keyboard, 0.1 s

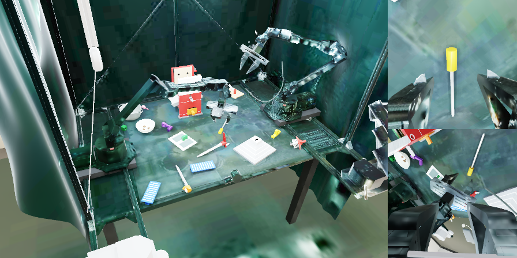R 254 644 1292, -53 80 -28, 85 50 -18, 33. L 142 866 1165, -1 100 -3, -94 0 34, 54. Camera 936, 0 62 78, 100 0 0

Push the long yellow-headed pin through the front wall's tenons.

L> w1
